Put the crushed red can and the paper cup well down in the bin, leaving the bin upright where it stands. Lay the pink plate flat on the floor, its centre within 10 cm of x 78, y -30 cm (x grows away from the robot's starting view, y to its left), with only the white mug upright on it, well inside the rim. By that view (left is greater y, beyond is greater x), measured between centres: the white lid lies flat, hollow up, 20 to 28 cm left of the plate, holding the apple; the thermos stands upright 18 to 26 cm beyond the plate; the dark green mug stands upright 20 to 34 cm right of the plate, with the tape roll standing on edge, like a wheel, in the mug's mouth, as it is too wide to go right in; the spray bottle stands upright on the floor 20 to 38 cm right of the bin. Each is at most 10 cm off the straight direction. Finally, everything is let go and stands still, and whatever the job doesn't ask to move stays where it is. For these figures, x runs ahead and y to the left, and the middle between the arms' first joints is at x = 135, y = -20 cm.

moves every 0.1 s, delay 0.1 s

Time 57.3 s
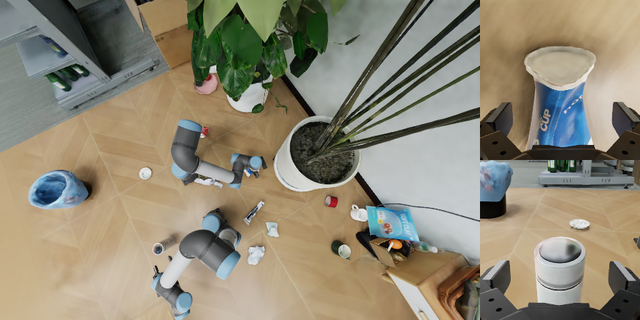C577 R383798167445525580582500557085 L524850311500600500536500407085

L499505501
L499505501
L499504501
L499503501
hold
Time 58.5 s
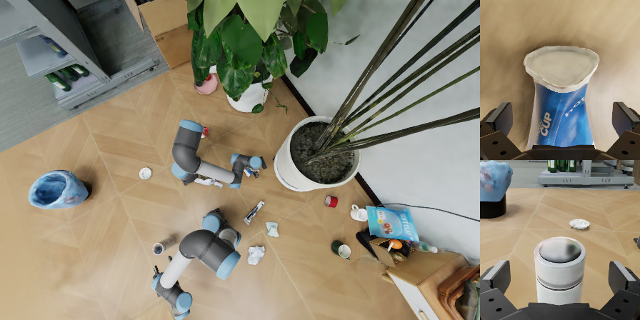C577 R383798167445525580582500557085 L524852311500600500536500407085

hold
L501499500500500500460
L501499500500500500460
L500498500500500500460
L500498500500500500460
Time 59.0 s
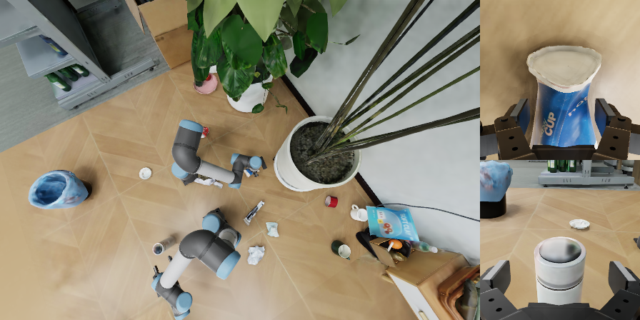C577 R383798167445525580582500557085 L524852311500600500536500407056

L500498500500500500460
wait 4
L500497500
L499497501
L495493503
L491489505500499500490
L482481509500498500490
L474474513500497500490
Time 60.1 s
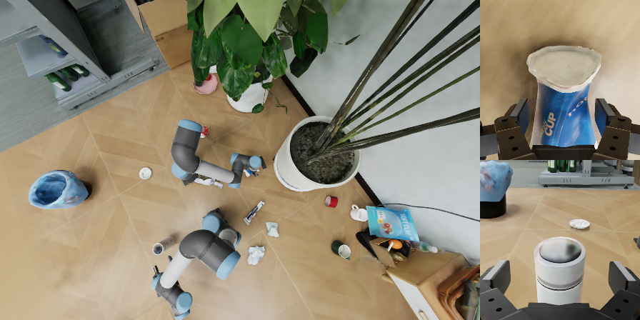C577 R383798167445525580582500557085 L523850312500600500537500407056

L463463519500495500490
L454455524500494500490
L447449528500493500490
L443445530500492499490
L441443531500492499490
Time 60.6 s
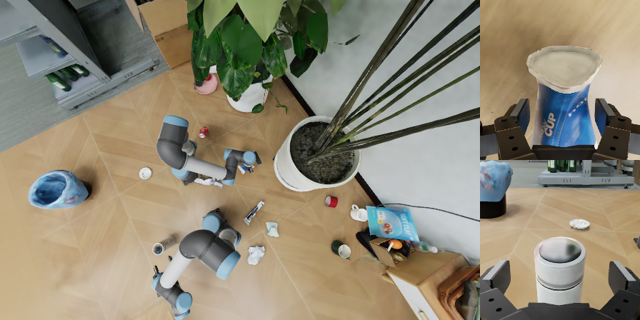C577 R383798167445525580582500557085 L510838318499600500542500409056

L439443531500492499490
L439443531500492500490
L438443531500492500490
L438443531500492500490
L438443531500492500490
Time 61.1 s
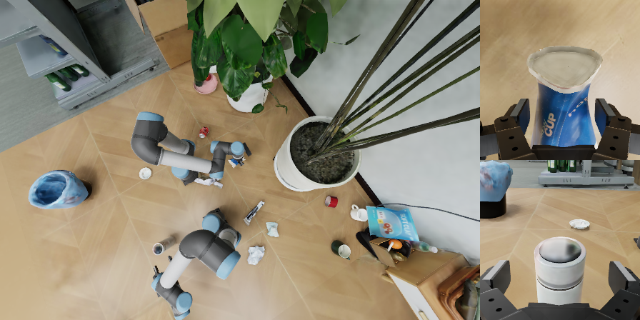C577 R383798167445525580582500557085 L492821328500600500549500413056

L438443531500492500490
L438442531500492500490
L439441531500493499490
L440441531500493499490
L454454523500495499490
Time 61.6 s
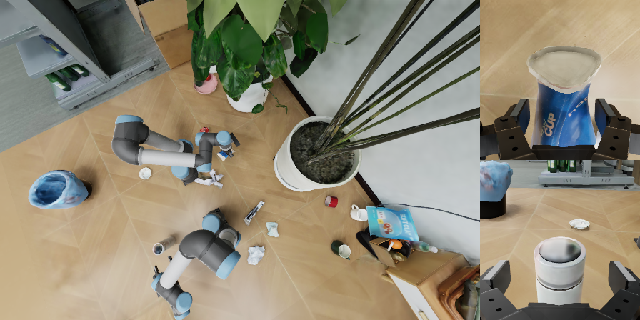C577 R383798167445525580582500557085 L475806336499600500556500417056

L469468516500496499490
L482481509
L492489504
L497494502
L499496501
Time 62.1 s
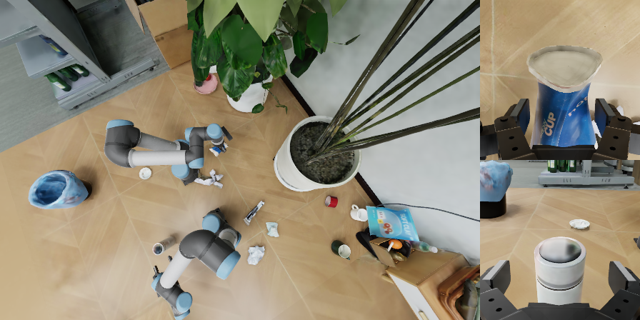C577 R383798167445525580582500557085 L466797341500600500559500420056

L500496500
L501497500
L501497500
L501497500
L501497500
L501497500
L501497500
L501498500
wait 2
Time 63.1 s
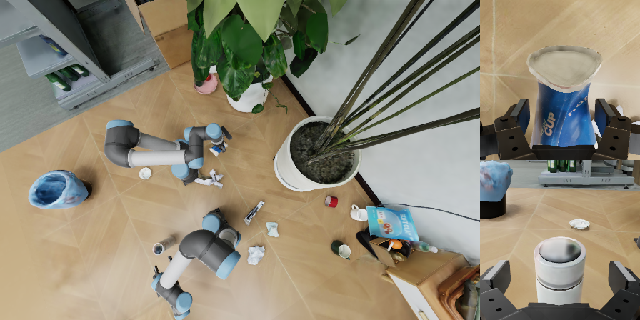C577 R383798167445525580582500557085 L466796341500600500559500419056

hold
L499500502
L496500508500498500490
L491499517500494500490
L484498529500490499490
L475497541501486498490
L466497551501482498490
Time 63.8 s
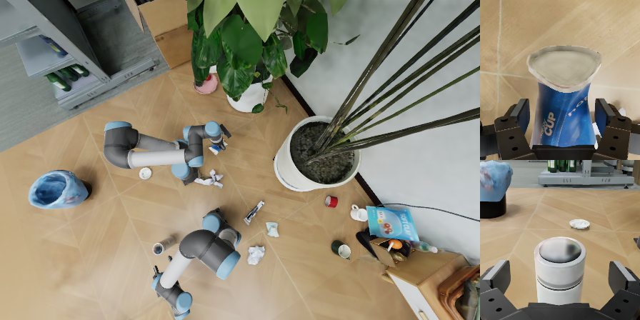C577 R383798167445525580582500557085 L463796346501600500564499423056

L455496560501478497490
L444495566501475497490
L432495569502471497490
L421494569502469496490
L409493566503467496490
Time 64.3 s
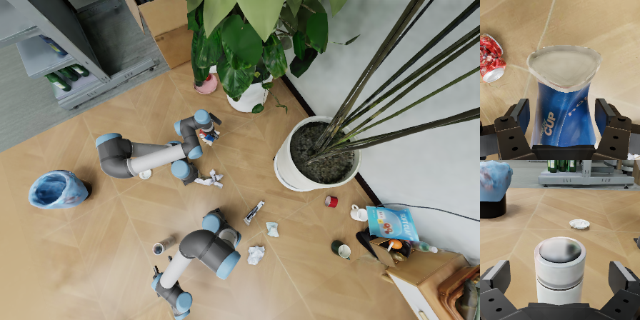C577 R383798167445525580582500557085 L450794363503600501579498438056

L399493561504465496490
L389492553504464497490
L382492543504464497490
L377492532505464498490
L375492520505464498490
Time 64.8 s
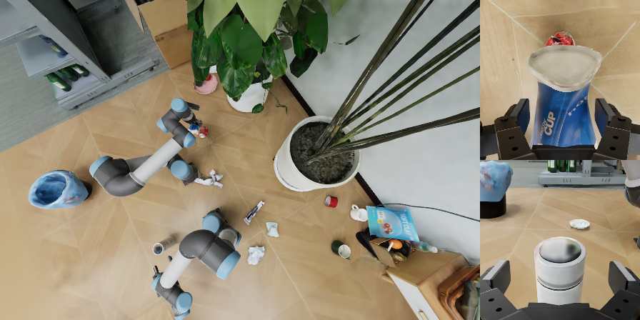C577 R383798167445525580582500557085 L420792381506600507595497470056

L377492508505465499490
L380493497505466500490
L387493488505467500490
L395493480505470500490
L406494475504472501490
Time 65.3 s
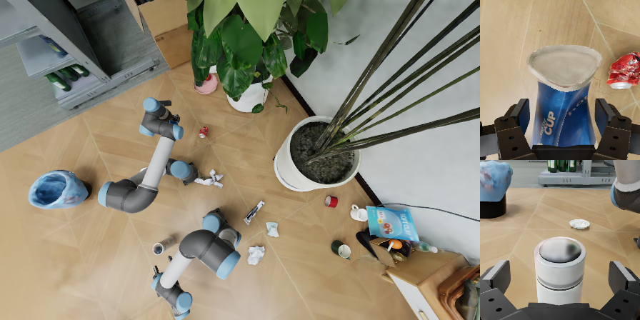C577 R383798167445525580582500557085 L380790384503599514599496509056

L418495472503476501490
L432496472503479501490
L446496475502483501490
L461497481502488501490
L476498487501492501490
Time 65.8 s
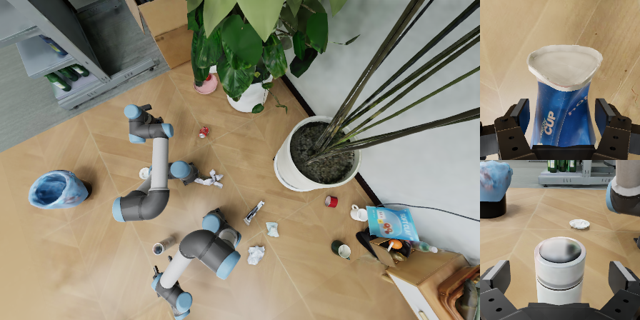C577 R383798167445525580582500557085 L358788376498599517595496532056

L486499493501496500490
L493500497
L497500499
hold
hold
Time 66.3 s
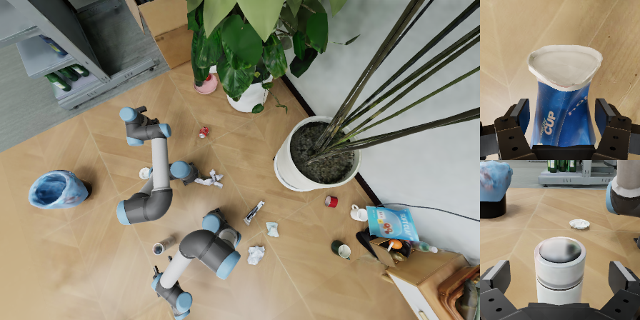C577 R383798167445525580582500557085 L355788374498598518594496535056

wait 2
L497499501500499500490
L489493504500497500490
L475484509500493501490
L458473514501488501490
L437463518501483501490
L414455520501478501490
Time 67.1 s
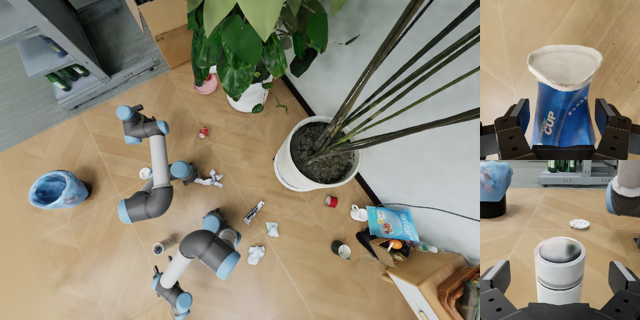C577 R383798167445525580582500557085 L348783377496598518591496541056

L390450517501474502490
L366449510501471502490
L390461505501477502490
L373464493501475502490
L355468477501472502490
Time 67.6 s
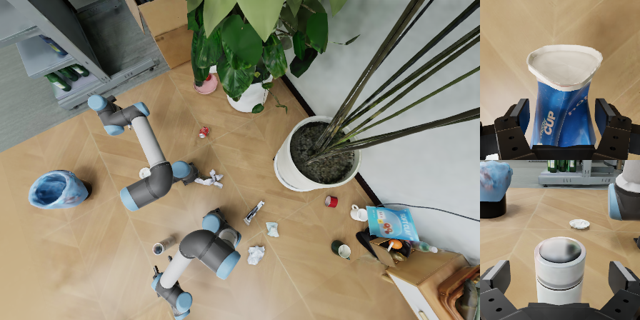C577 R383798167445525580582500557085 L316769381489598518577497563056

L381476477501478502490
L359479458501474502490
L395487464500481501490
L372489442500477502490
L403494452500482501490
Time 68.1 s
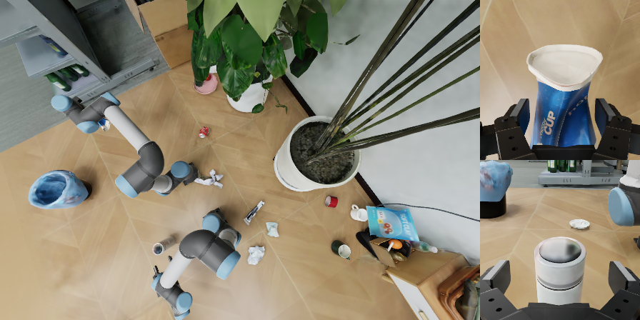C577 R383798167445525580582500557085 L278762373483597516560497580056

L379497426500478502490
L408499439500483501490
L386504410500478501490
L414504427500483501490
L397510397500479501490
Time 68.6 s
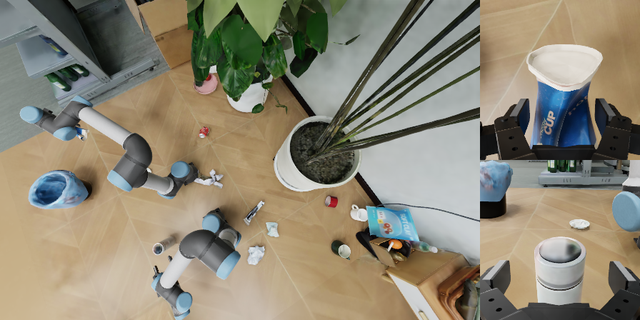C577 R383798167445525580582500557085 L245761353479597512542498591056

L423509417499484501490
L411514388499481501490
L434512412499485501490
L427518385499482501490
L446515411499486501490
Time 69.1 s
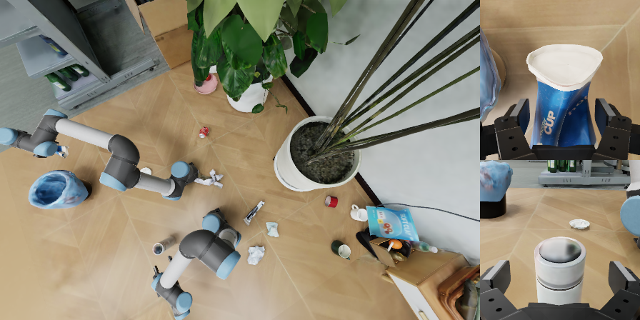C577 R383798167445525580582500557085 L220763324475597507525499597056

L442520388499484501490
L445523375499483501490
L458520398499486501490
L463521395499486501490
L471520406500488501490
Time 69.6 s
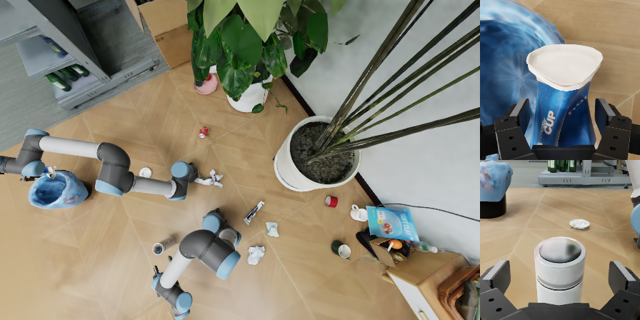C577 R383798167445525580582500557085 L204769292473596503509500600056

L478517423500490500490
L485513445500493500490
L491509467500496500490
L496506483
L498504492
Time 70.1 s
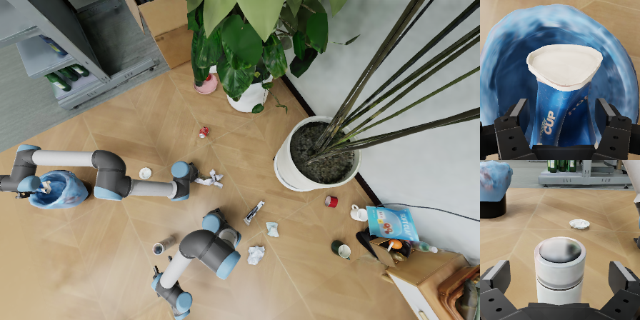C577 R383798167445525580582500557085 L199772274472596500500500600056

L499503496
L499503498
L499503499
L499502500
L499502500
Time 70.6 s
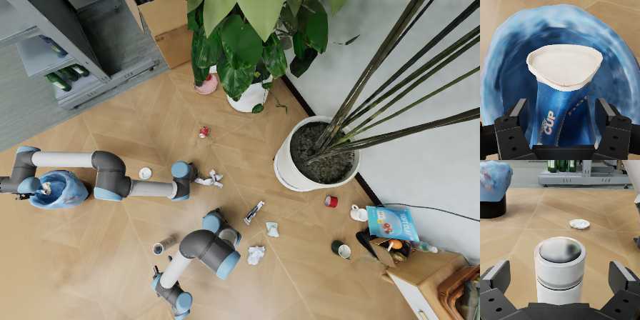C577 R383798167445525580582500557085 L198773273472596500500500600056

hold
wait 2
L496520500500500499490
L486568500500500496490
L479629501500500493490
L481621501500500493490
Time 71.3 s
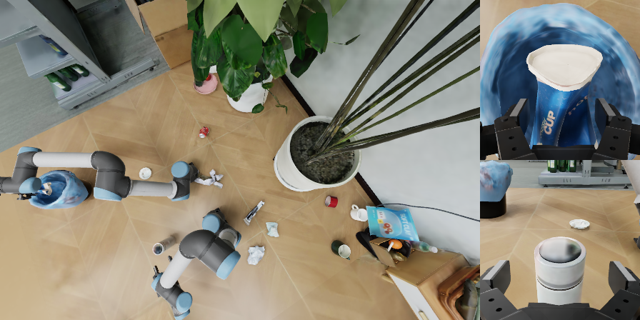C577 R383798167445525580582500557085 L196781273474596500500500600056

L485660501500500491490
L492623501500500493490
L499639501500500492490
L503603501500500494490
L506593501500500495490
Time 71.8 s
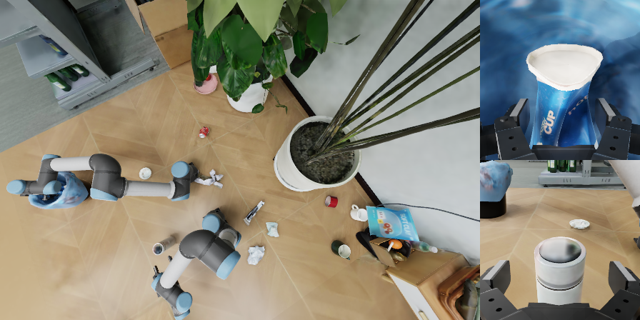C577 R383798167445525580582500557085 L192822273481598500500500600056

L506564501500500497490
L505542501
L504524501
L503513501
L502507501
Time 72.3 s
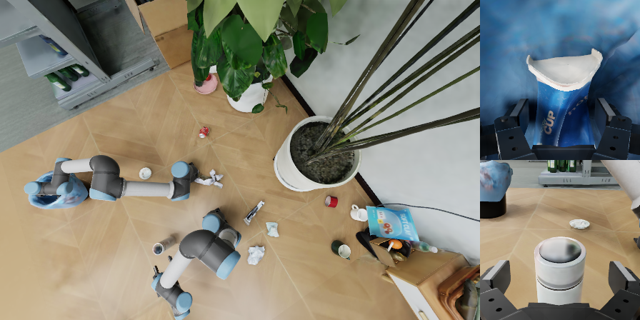C577 R383798167445525580582500557085 L193837273483599500500500600056

L502504501
L501502501
hold
hold
hold
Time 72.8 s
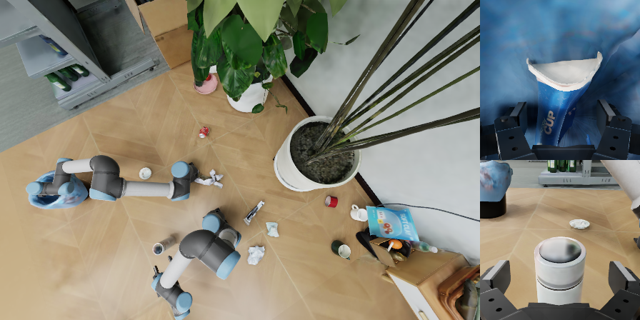C577 R383798167445525580582500557085 L194839273484599500500500600056

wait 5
L499498500
L499498500
L499498499
hold
hold
hold
L500499500500500500514
L500499500500500500514
L500499500500500500514
L500500500500500500514
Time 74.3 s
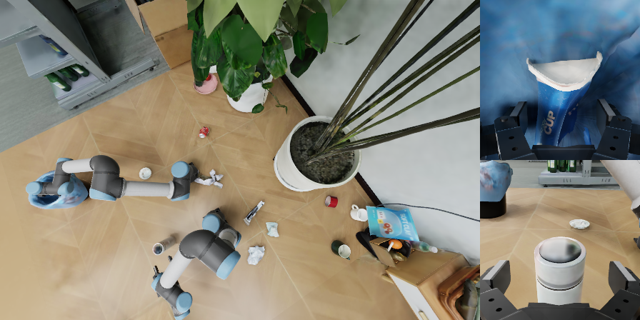C577 R383798167445525580582500557085 L193838273484599500500500600059

L500500500500500500511
hold
hold
hold
hold
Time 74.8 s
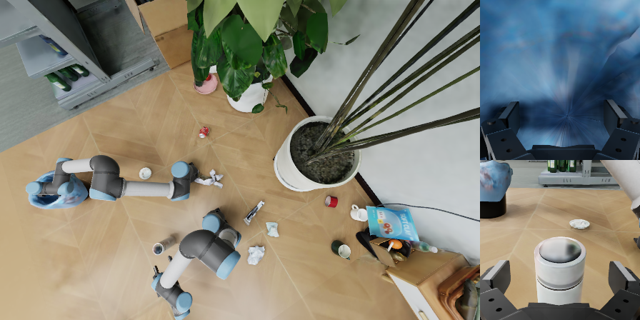C577 R383798167445525580582500557085 L193838273484599500500500600070

hold
hold
hold
L505477500500500497500
L509453500500500493500
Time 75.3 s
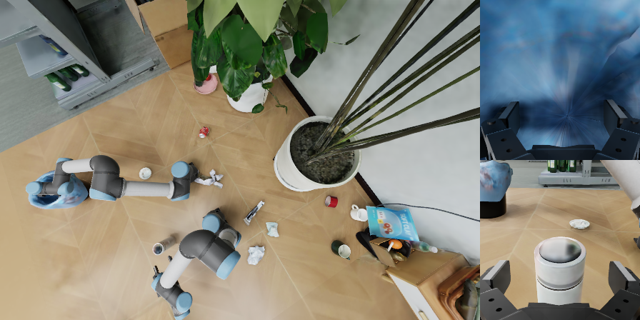C577 R383798167445525580582500557085 L194838273484599500500500600070

L512431500500500491500
L514414500500500490500
L512429500500500492500
L510424500500500496500
L509421500
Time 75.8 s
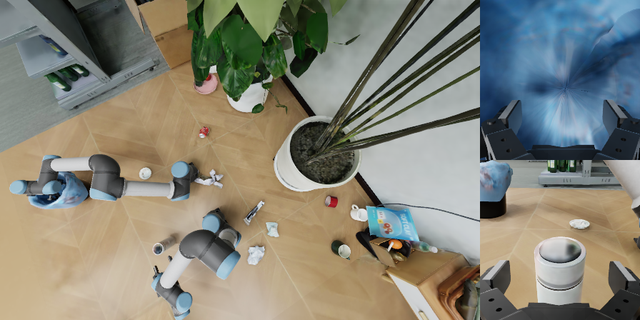C577 R383798167445525580582500557085 L197819273493600500500500600070

L507413500500500502500
L505429500
L504425500500500505500
L503421500500500504515
L502412500500500503515
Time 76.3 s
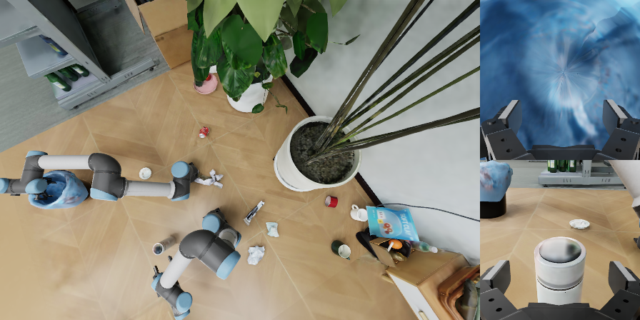C577 R383798167445525580582500557085 L198797273492600500500500600070

L501429500500500502515
L501449500500500501515
L501471500
L501486500
L500495500
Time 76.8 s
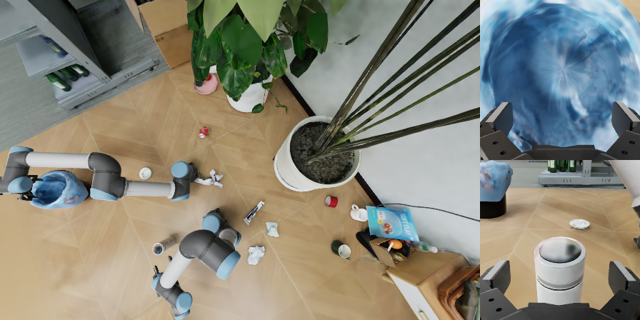C577 R383798167445525580582500557085 L199780273490599500500500600085

L500499500
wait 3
L500502504
L500502517500502500500
L500502539500505500500
L502502566500508500500
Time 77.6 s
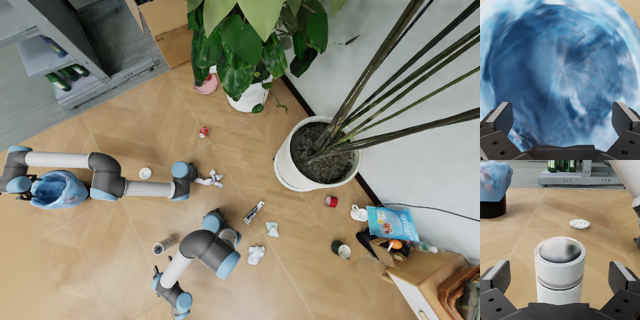C577 R383798167445525580582500557085 L198780275490600500501500600085

L505502595500512500500
L512502623500516500500
L512501603500513500500
L521502622500515500500
L533503641500518499500
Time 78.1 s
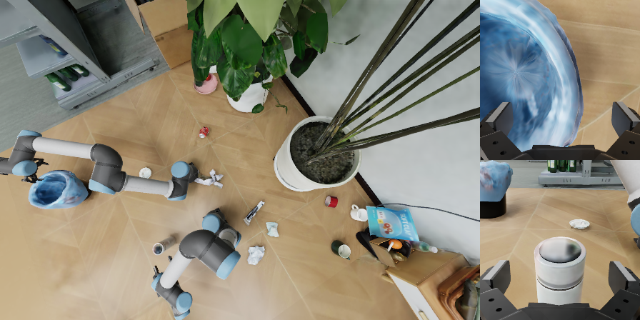C577 R383798167445525580582500557085 L201781304491600502514500599085

L529502615500515499500
L544504638500518499500
L536502602500514500500
L555505627500518500500
L545503597500514500500
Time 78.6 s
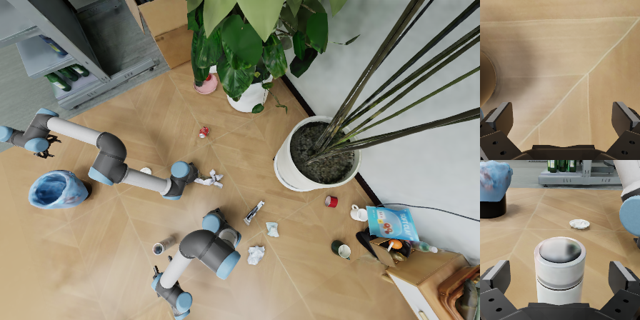C577 R383798167445525580582500557085 L211783342492600503531499595085

L568507624500519499500
L555505595500514499500
L581508621500519499500
L566506592500515500500
L595510615500520500500
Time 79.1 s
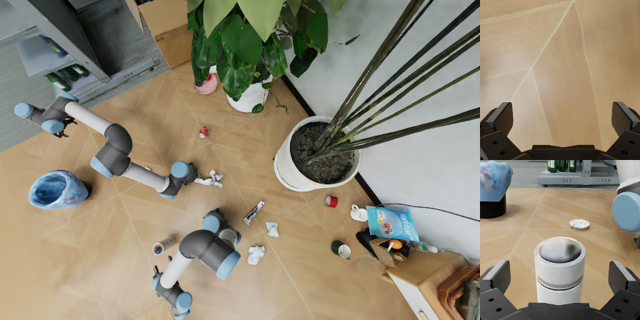C577 R383798167445525580582500557085 L229785375494600504547499588085

L576508588500516500500
L608512606500521499500
L586509580500517499500
L619514594500522499500
L594511570500517500500
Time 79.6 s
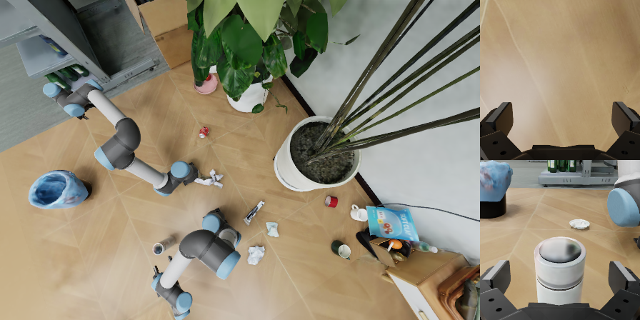C577 R383798167445525580582500557085 L256789404496600505563499578085

L628516580499522500500
L601512559499517500500
L634518564499522499500
L604514546500517499500
L636520548499523499500
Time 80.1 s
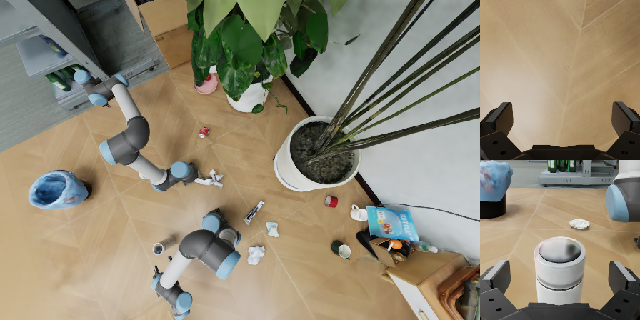C577 R383798167445525580582500557085 L291794425497600504578499563085

L606515533500518500500
L637521531499523500500
L606516520500517500500
L633523514499522500500
L602517507500517500500
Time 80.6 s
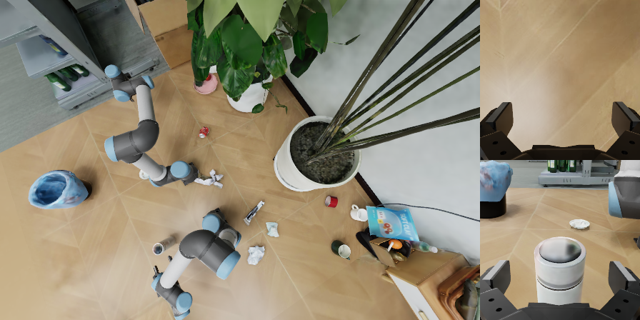C577 R383798167445525580582500557085 L327799435499600504589499546085

L627524499499522500500
L644529487499526500500
L619525486499522500500
L629530473499525500500
L630533460499526500500
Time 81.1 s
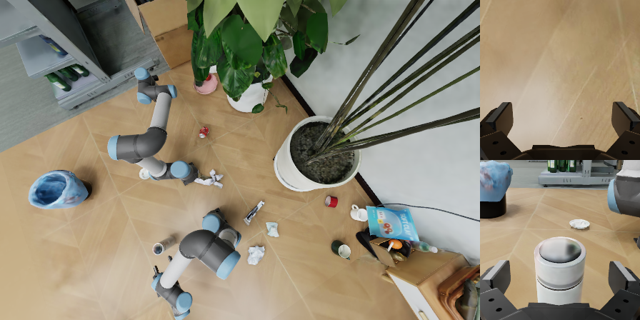C577 R383798167445525580582500557085 L365807434500600503597500524085

L602527465499521500500
L605530454499523500500
L601532445499524500500
L601536435499525500500
L595538429499526500500
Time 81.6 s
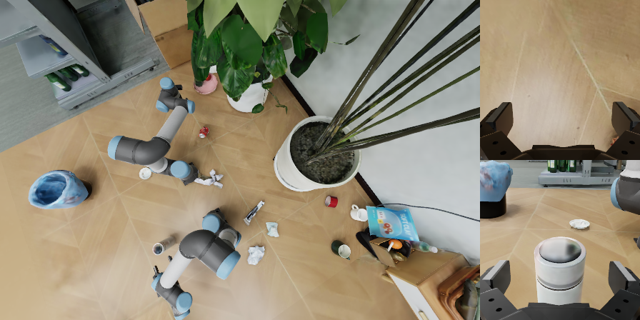C577 R383798167445525580582500557085 L398816421500600501600500499085

L584537427499525500500
L570535430499523500500
L556531436499520500500
L543527444499517500500
L531522455500514500500
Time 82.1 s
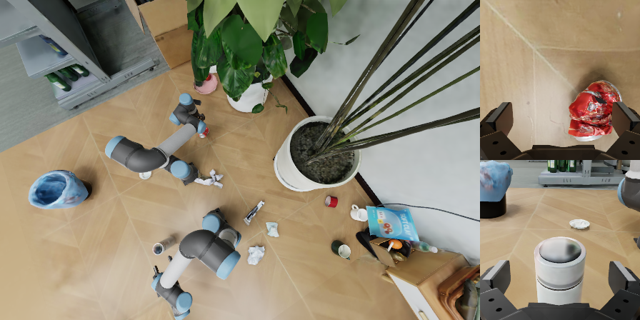C577 R383798167445525580582500557085 L421827401500600500597500475085

L521516467500510500500
L513510478500506500500
L507506487500504500500
L503503493
L501501496
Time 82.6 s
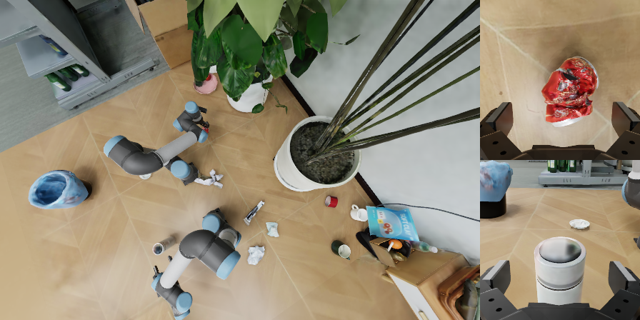C577 R383798167445525580582500557085 L426831393500600500594500467085

L500501498
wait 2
L500505495
L499510492
L499515489
L499518488
L499517489
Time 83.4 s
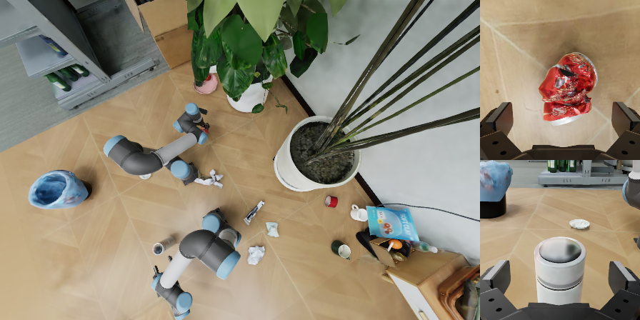C577 R383798167445525580582500557085 L426833391500600500594500466085

L499518489
L499519488
L499520487
L499521487
L499518488
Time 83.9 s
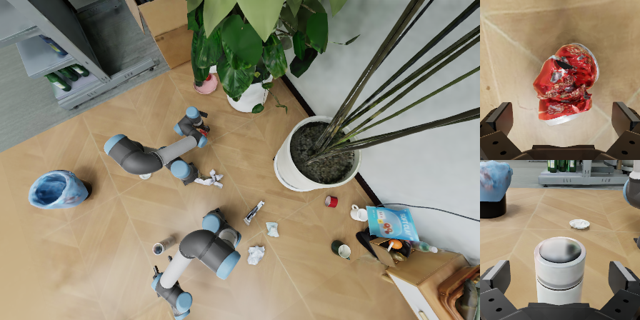C577 R383798167445525580582500557085 L426839388500600500594500466085

L499518491
L499518494
L499518497
L499518498
L500517499
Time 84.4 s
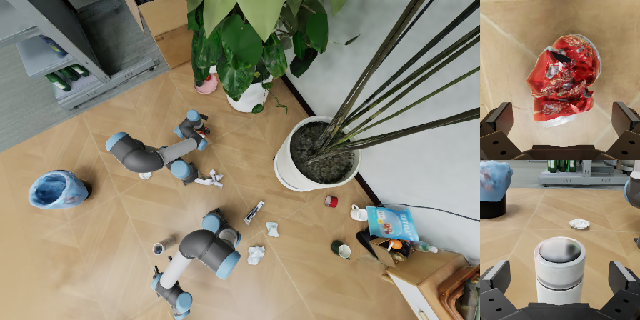C577 R383798167445525580582500557085 L425844386500600500594500466085

L500515499
L500514499
L500513499
L499512499
L499511499
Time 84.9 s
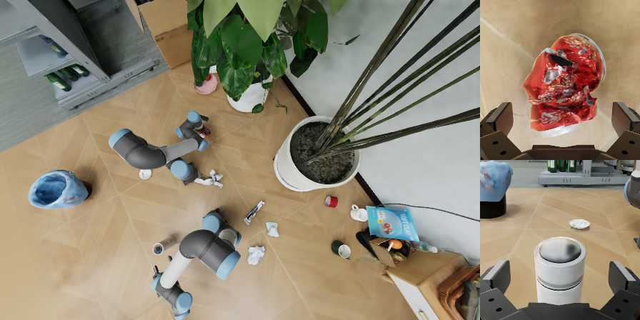C577 R383798167445525580582500557085 L425848386500600500594500466085

L499510499
L499509499
L499508499
L499507499
L499506499
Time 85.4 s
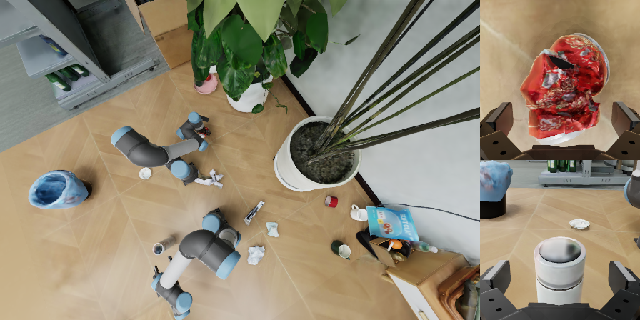C577 R383798167445525580582500557085 L425850386500600500594500466085

L499506499
L499505499
L499505499
L499505499
L499505499
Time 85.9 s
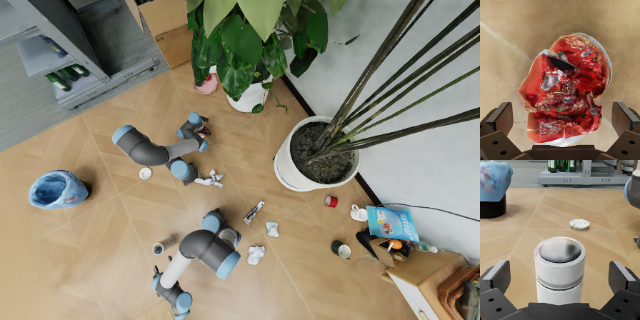C577 R383798167445525580582500557085 L425852386500600500594500466085

L500505499
L500505499
L499505499
L499505499
L499505499
